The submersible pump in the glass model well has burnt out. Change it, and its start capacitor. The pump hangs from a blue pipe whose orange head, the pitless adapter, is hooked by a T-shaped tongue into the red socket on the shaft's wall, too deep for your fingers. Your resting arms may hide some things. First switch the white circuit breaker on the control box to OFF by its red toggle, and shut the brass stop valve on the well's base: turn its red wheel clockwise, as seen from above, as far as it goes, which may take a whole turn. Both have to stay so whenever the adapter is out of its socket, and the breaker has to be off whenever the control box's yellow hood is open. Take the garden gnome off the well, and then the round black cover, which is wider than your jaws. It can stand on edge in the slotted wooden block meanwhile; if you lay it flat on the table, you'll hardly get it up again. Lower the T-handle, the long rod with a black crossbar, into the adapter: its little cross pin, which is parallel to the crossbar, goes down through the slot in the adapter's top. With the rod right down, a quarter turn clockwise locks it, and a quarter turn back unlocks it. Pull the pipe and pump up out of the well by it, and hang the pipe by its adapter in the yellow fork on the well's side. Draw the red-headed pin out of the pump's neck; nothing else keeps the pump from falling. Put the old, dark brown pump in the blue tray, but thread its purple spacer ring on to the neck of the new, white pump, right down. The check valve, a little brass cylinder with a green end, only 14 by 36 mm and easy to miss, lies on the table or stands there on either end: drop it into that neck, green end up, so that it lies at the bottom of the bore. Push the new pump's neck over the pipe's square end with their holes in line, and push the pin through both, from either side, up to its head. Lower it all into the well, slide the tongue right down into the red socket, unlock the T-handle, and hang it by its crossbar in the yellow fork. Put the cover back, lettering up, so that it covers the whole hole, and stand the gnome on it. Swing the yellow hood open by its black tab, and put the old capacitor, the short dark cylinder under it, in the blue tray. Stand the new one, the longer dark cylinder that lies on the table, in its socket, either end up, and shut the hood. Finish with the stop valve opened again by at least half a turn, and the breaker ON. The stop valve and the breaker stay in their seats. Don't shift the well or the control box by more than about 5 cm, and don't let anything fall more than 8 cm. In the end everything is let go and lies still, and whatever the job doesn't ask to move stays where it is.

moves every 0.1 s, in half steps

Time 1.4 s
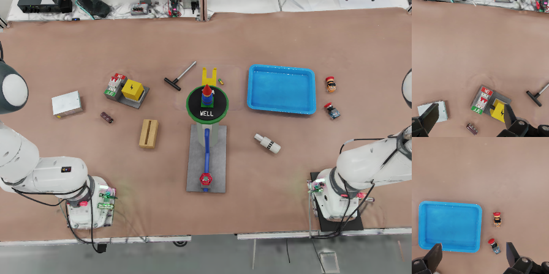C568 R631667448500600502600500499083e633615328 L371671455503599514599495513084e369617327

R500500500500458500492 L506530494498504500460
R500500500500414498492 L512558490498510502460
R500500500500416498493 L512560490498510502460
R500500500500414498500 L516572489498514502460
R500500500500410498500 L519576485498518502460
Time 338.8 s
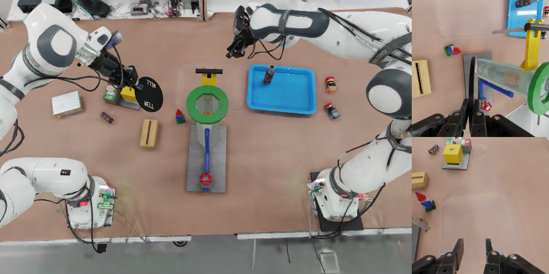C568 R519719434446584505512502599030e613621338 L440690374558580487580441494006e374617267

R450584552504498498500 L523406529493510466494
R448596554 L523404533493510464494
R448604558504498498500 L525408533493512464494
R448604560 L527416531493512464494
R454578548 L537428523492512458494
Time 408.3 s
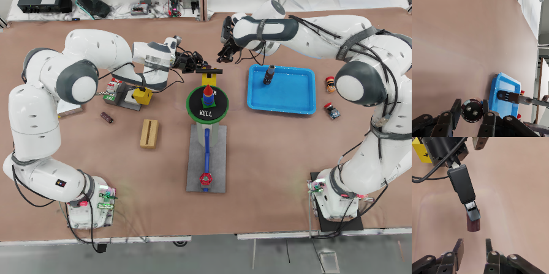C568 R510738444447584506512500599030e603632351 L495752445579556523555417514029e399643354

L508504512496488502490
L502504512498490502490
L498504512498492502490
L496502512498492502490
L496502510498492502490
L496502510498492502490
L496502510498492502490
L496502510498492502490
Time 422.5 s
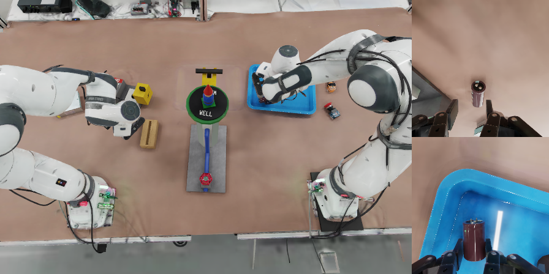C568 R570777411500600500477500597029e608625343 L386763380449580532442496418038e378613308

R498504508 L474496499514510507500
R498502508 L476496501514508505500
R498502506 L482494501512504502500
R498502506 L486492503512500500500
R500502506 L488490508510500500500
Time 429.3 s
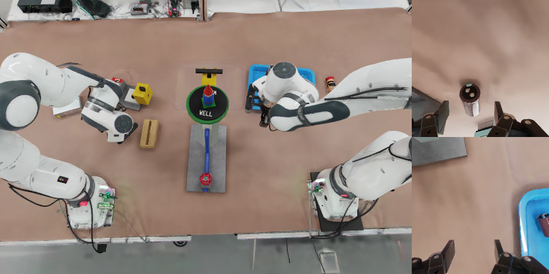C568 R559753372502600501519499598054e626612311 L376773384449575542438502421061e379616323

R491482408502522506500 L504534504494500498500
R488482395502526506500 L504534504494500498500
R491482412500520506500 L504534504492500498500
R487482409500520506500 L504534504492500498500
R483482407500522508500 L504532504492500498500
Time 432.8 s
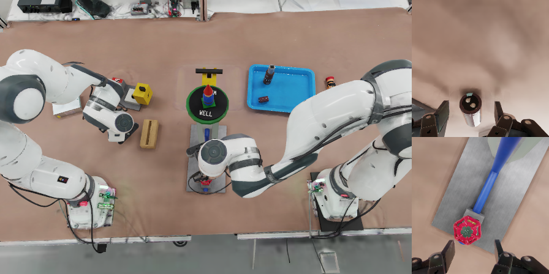C568 R501751308498600503591501541054e601619317 L376777385450576540438501422061e380618327

R478506497500506494500
R482506499500506494500
R482506497500506494500
R482506499500504494500
R486506499502504494500
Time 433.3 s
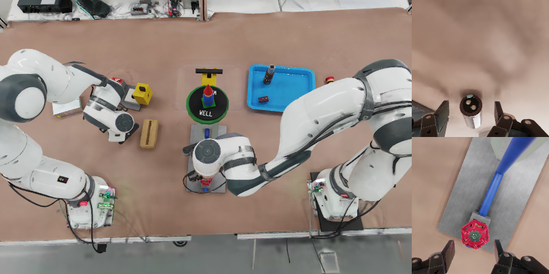C568 R497751308498600503593501538054e598621319 L376777385450577540438501421061e381618328

R492504498
R498504498
R502504496
R502502498
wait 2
R502502500
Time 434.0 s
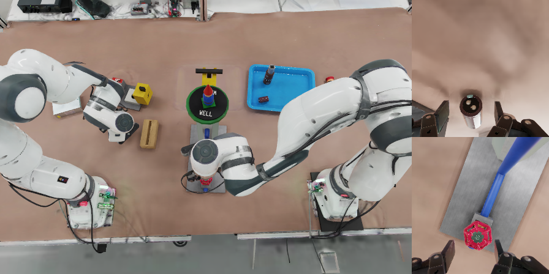C568 R496751308499600503593500537054e597622319 L376777385450577540438501421061e381618328

R504502498
R502502498
hold
hold
hold
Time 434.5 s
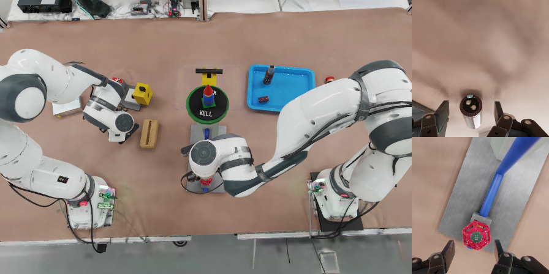C568 R496751308500600504593498537054e596622319 L376777385450577540438501421061e381618328

hold
hold
hold
hold
hold
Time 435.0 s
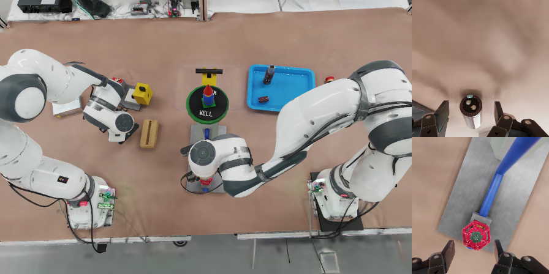C568 R496752308501600504593498537054e596622319 L376777385450577540438501421061e381618328

R500500500498500500522 L500498500500500500460
R500500500498500500522 L500498500500500500460
R500500500498500500521 L500498500500500500460
R500500498498498500509 L500498500500500500460
L500498500500500500471
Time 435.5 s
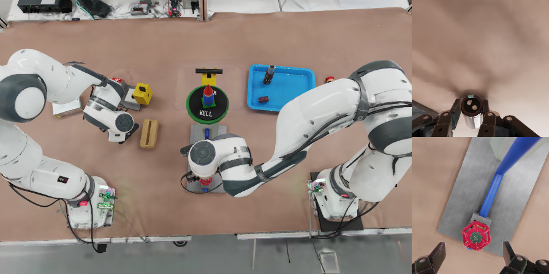C568 R496752308501600504593498537076e596622319 L376777385450577540438501421029e381618328

L500498500500500500471
L500498500500500500471
hold
hold
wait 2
R500516498498496502500 L500468500
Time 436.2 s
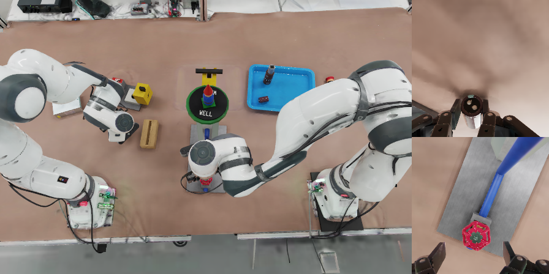C568 R496752308501600504593498538076e595622319 L376777385450577540438501421029e380618327

R500534500496492502500 L500438500
R500536500496492502500 L498430498
R498544502496492502500 L500410500496494492490
R498544506498494504500 L502400498493488482490
R498534506500496504500 L496416494493488484490
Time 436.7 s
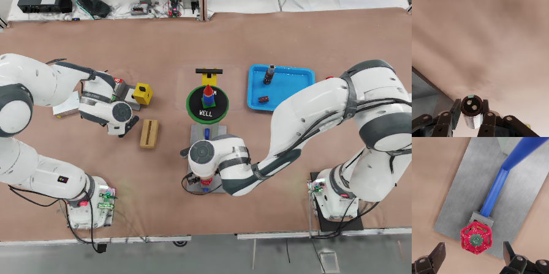C568 R496758308502600500591498541076e593624322 L379767388453580537441503419029e377614316

R498530506502496504500 L496426500493484478490
R500524506504496504500 L500442498489480472490
R498524506504498504500 L508458500485476463490
R498524506504498504500 L510464506483476461490
R498518504504498504500 L510470510483476459490
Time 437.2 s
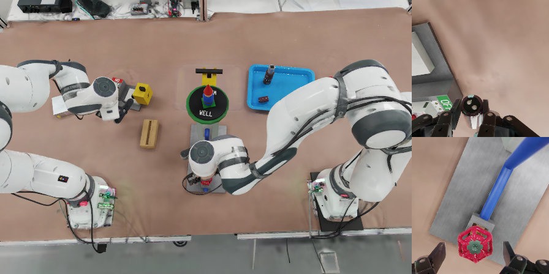C568 R497762308502600499591498542076e590626323 L381757391467591525456508411029e371612304

R498514504504500504500 L513474515483476461490
R498508502506500504500 L519476517485476461490
R496504504506500504500 L525478519485476461490
R496502504506500506500 L531480519483476459490
R496502504504500506500 L531480519483476459490
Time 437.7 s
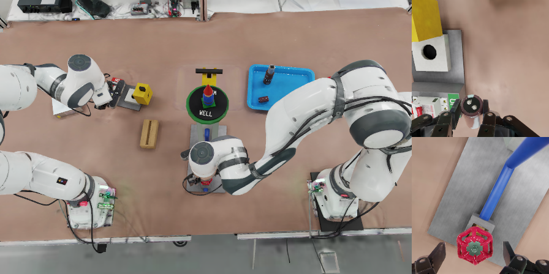C568 R497763308502600499590498543076e590627324 L384753395490599513475511404029e368612302

R496502504504502504500 L531482519483476459490
R498502504504502504500 L531484517481478459490
R500502504504502504500 L533488517479478459490
R500502504504502504500 L537490519480480457490
R500502504504502504500 L539496525482480455490
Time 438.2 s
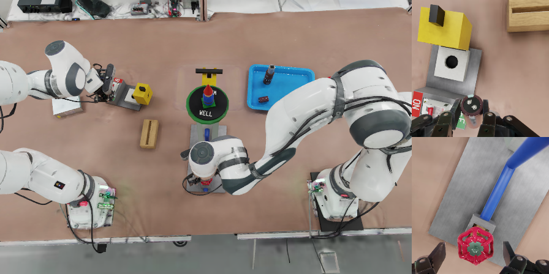C568 R496763308502600499590499543076e590627324 L388748400517598507495508400029e365612304

R500502504504502504500 L541504530484482455490
R500502504504502504500 L543514536488484454490
R500502504504502504500 L547520540490486454490
R502502502 L548524546494486454490
R506502500 L550528550496488454490
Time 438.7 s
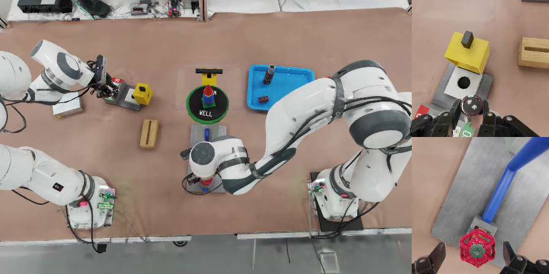C568 R496763308500600500590500543076e590627324 L394748406545589509511504401029e367613311

R506502500 L552528554498488452490
R506502500 L550528554500488454490
R506502500 L536526545501494466490
R506502500 L533530537501496472490
R506502500 L531528531503496474490
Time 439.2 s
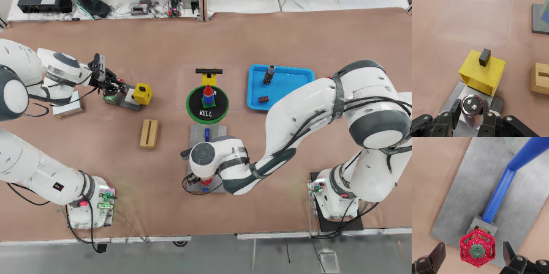C568 R496763308500600500591500542076e590627324 L401751412564576513519501402029e372616322

R506502500 L533526527503498474490
R506500500 L529526525503498476490
R504498502 L527526521503500480490
R502496502 L525526519503500484490
R502496502 L525528515503502486490
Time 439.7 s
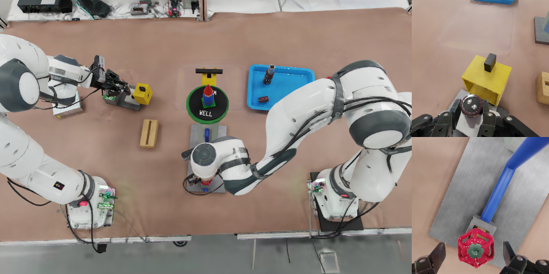C568 R496764308500600501591500542076e590627324 L403754414571569515521500402029e374618329

R500494502 L528528513503502486490
R500494502 L526524513503502486490
R500494502 L522520513502500490490
R500494502 L518516513502500492490
R500494502 L516512513502500492490
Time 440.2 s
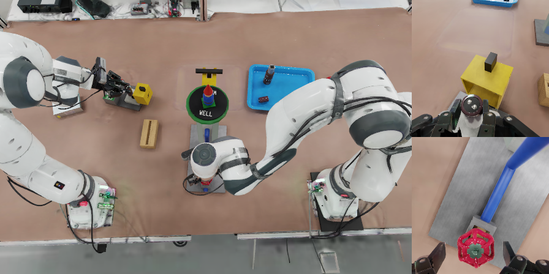C568 R496764308500600501591500542076e590627324 L405756414573567515521500402029e376620332

R500494502 L516510511502502492490
R500494502 L516510511502502492490
R500494502 L516510511502502494490
R502494502 L516512509502502494490
R502496502 L516512509502502494490
R502496502 L516512509502502494490
R502496502 L516512509502502494490
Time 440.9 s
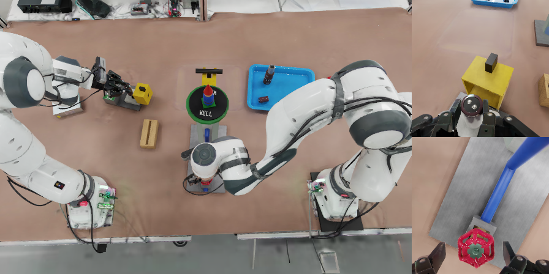C568 R496764308500600501591500542076e590627323 L405756415574566515520500402029e376620332

R502496502 L516512509502500494490
R502496502 L514512507
L508510506
L506506504
L504502504
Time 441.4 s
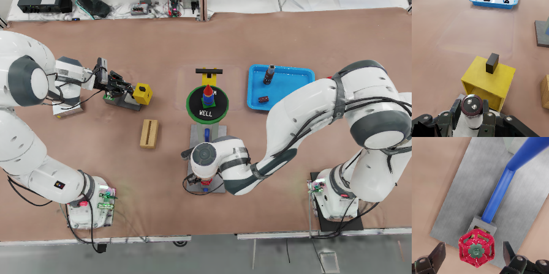C568 R496763308499600501591500542076e590627323 L406757415574565516520500402029e377621334

R504500500 L504500504
R504502500 L504500504
R504502500 L506500502
L506500502
L506500502
L506500502
L506500502
L504502502
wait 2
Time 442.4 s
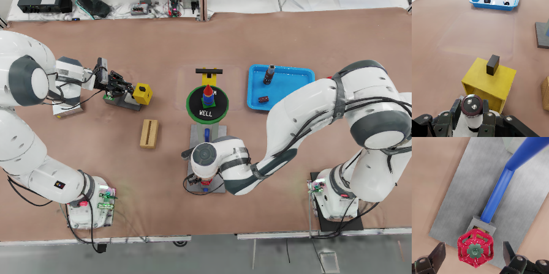C568 R496763308500600501591500542076e590626323 L407757416575564516520501402029e377621334

hold
hold
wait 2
R500500500500500500460
R500500500500500500460
R500500500500500500460
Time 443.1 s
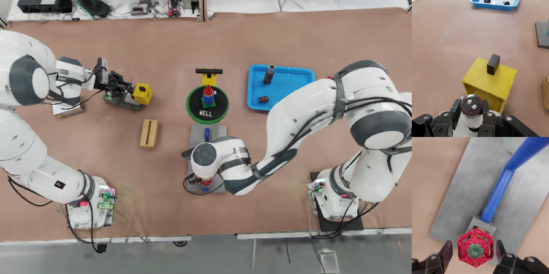C568 R496763308500600501591500542054e590626323 L407757416575564516520501402029e377621335

R500500500500500500460
R500500500500500500460
R500500500500500500460
R500500500500500500460
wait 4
R500500500500456498490 L502504498
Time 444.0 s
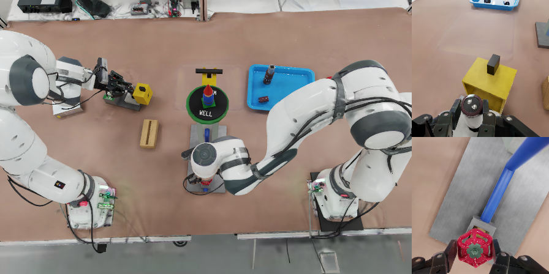C568 R496763308500600501590500544048e590626323 L407757416575564516520501402029e377621335

R500500500500412498490 L504508496498502500490
R500500500500376498490 L504512496
R500500500500362498490 L502516496
R500502502498356496490 L500518498
R500504502498354496490 L500516500
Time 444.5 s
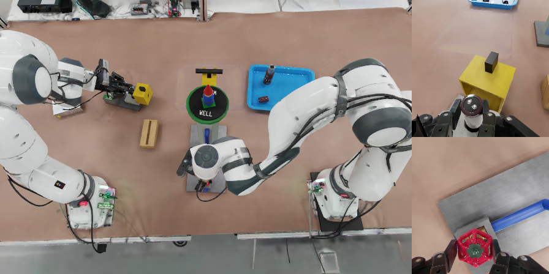C568 R497762308499600503533498594048e591626325 L407759415575564515520500402029e377622336

R498506504498354494490 L500514502
R498508504498354494490 L500512502
R498508504496352494490 L500508502
R498508506496352494490 L500504500
R496508506496354494490
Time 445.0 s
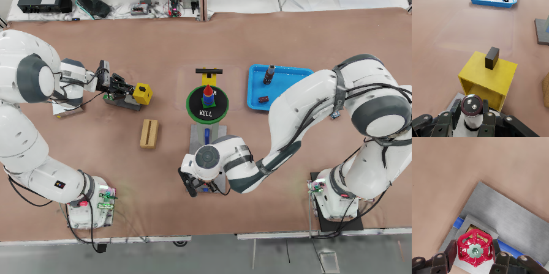C568 R497762308499600504441496581048e592628331 L407761415575564515520500402029e378623338

R494508504496354494490
R494508504494354494490
R492508502494354492490
R492506500494356492490
R494506500494356492490
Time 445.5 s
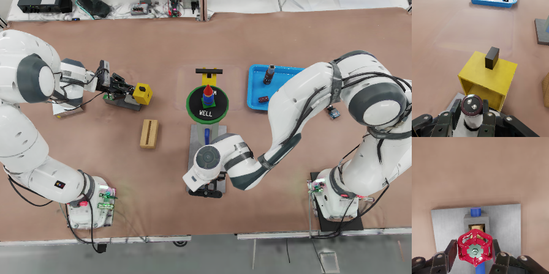C568 R497762309498600505400498497048e592631337 L407761415575564515520500402029e378623338

R494506500492356490490
R496506500492356490490
R496506500492356490490
R498504500492356490490
R500504500492400492490
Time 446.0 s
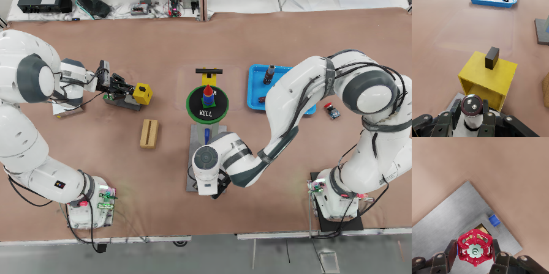C568 R496763308498600505443503418048e591635345 L407761415575564515520500402029e378623338

R500502502492444494490
R500502502492476496490
R500502504492488496490
R500502504492494496490
R498502504492496496490
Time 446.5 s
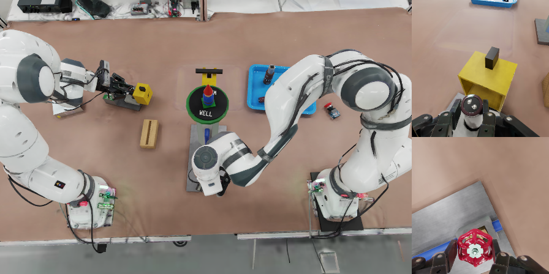C568 R496763308498600504457503410048e591637347 L407761415575564515520500402029e378623338

R498502504492498496490
R498502504492498496490
R498502504492498496490
R498502504492498496490
R498502504492498496490
R498502504492498498490
R498502504494500498490
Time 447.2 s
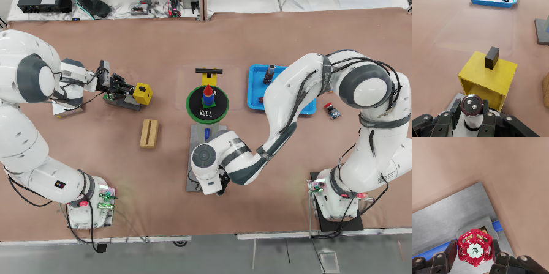C568 R496763308500600502458502409048e591638349 L407761415575564515520500402029e378623338

R498502504
hold
hold
hold
hold
R498502502500500500524 L498504500
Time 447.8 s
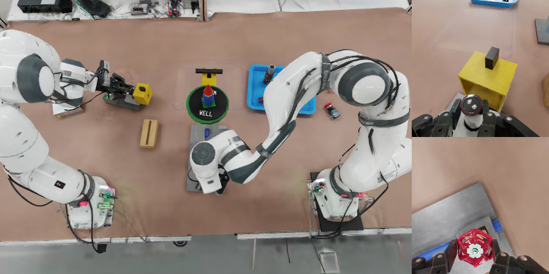C568 R496763308500600501458501409048e592639351 L407761415575564515520500402029e378623338

R498502502500500500524 L498508500
R498502502500500500524 L498510500
R494500498498500502518 L500514500
R488496492496500504506 L500518500
R486494487496500506500 L500524500
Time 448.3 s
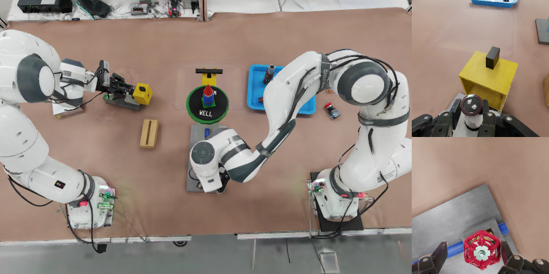C568 R498764310502600502458503409072e592640351 L407761415575564515520500402029e378623338

R486494487498500506500 L500528498
R486494487498498506500 L500528500
R487468484498500506500 L500528500
R487442482496500506500 L500528500
R495418482 L502530500
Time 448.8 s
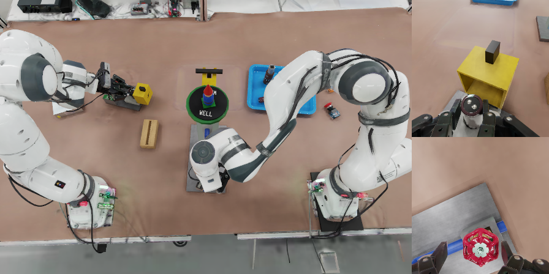C568 R497762309501600502458502409072e593639352 L407764415575564516520500402029e379624340

R507402486 L500530500
R530402495 L500526500
R548414502 L500520500
R560432504 L500516500
R564452504508500500500 L502514500
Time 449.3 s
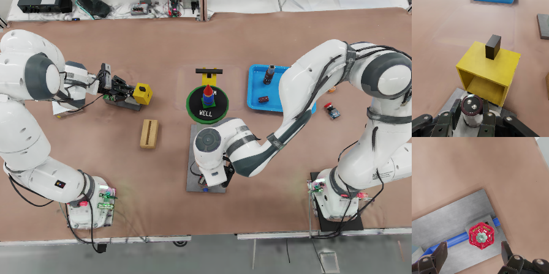C568 R500746310500600498458498409072e603634353 L407766415575564515520500402029e380625341

R558466502508500498500 L502512500
R548476500508502498500 L500512500
R540480497506502500500 L500512500
R532482497 L500512500
R530484497 L500512500
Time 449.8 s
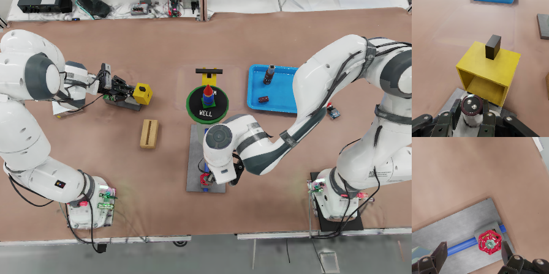C568 R507742311500600499459499409072e610630352 L407766415575564515520500402029e380625341

R528486497 L500512500
R526486495506502498500 L500512500
R524488493506502498500 L500510500
R518492493506502498500 L500506500
R514494493 L500506500
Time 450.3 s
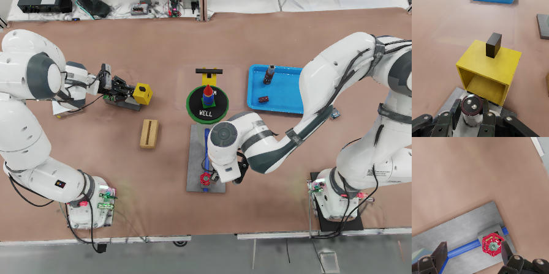C568 R510740312500600499459499409072e614629353 L407767415576564515520500402029e380626342

R510498492 L500506500
R508498492 L500506500
R508498490 L500506500
R508498490 L500506500
R508498490 L500506500
R508498492 L500506500
R508498492 L500506500
R506498496506502500500 L500506500
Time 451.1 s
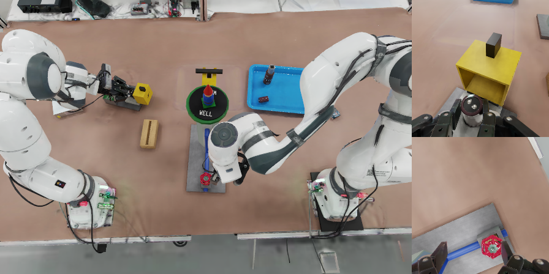C568 R511740311500600498459499409072e614629352 L407767415576564515520500402029e380626342

R504500498506502502500 L500506500
R502500500506502502500 L500506500
L500506500
L500506500
L500506500
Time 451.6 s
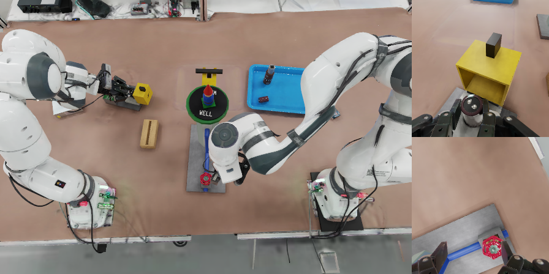C568 R511740311501600499458499409072e614628352 L407767415576564515520500402029e380626342

L500506500
R500500500506502502500 L500506500
R500500504506500500500 L500506500
R500500506506500500500 L500506500
R498500506 L500506500
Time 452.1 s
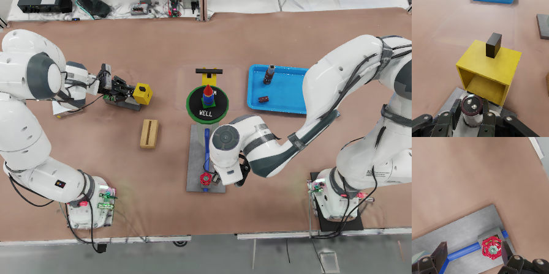C568 R511740310500600500458500409072e615626348 L407767415576564515520500402029e380626342

R498500504 L500506500
L500506500
L500506500
L500506500
L500506500500500502514
L500506500500500502514
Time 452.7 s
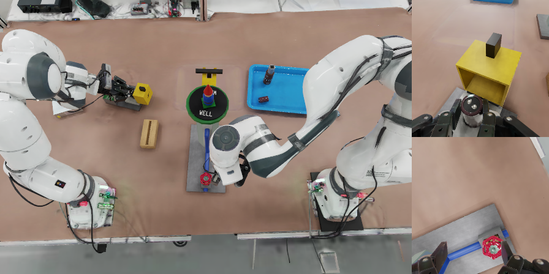C568 R511740311500600500458500409072e615626348 L407767415576564515520500402032e380626343

L500506500500500502514
L500504500500498502507
L498496502
L496490504
L496488502
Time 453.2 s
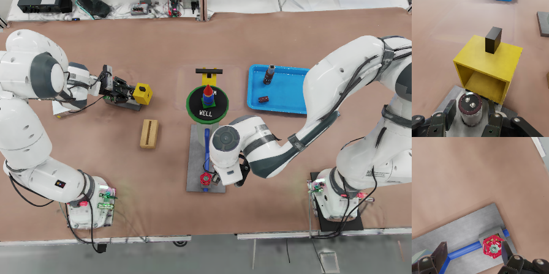C568 R511740311500600501458501409072e615625347 L408769415575564514519499402043e380627344

L496488502
L496488502
L496488502
L496488502
L486464497
L478440495
L470408489
L465382479
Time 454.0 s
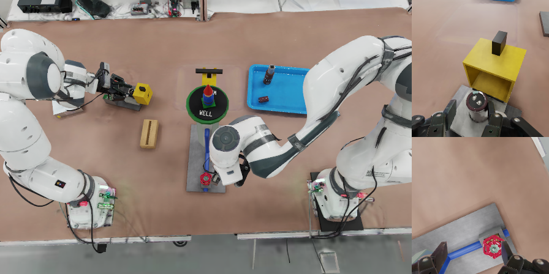C568 R511740311500600501458501409072e615625347 L404765417575565516520501402043e379625340

L471362469492492504500
L481350461486484507500
L504368456480472513500
L526390455477466517500
L542424453475462521500
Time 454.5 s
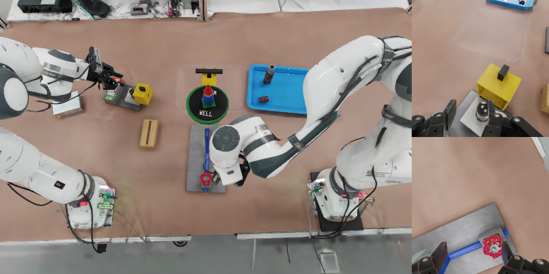C568 R511740311500600501458501409072e615625347 L401744418566572521534495406043e371615321

L550448456473462523500
L547466460473460523500
L543476466473460525500
L541482467473460525500
L543486470475460525500
